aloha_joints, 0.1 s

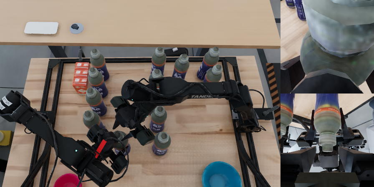R joints 2 118 123 -49 -25 -22, -96 82 281, -45 63 -63, -82 -58 1, 48. L joints -35 98 78 -54 -49 -69, -103 91 186, 50 -58 -64, -76 -65 0, 64. Camera -293 4 1018, 42 1 -91, -1 -100 -1
[-0.612, 1.712, 1.364, -0.938, -0.853, -1.208, 0.80, 0.040, 2.066, 2.143, -0.848, -0.441, -0.380, 0.60]

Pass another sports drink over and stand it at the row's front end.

[-0.612, 1.712, 1.365, -0.938, -0.853, -1.208, 0.29, 0.038, 2.070, 2.163, -0.882, -0.438, -0.386, 0.60]
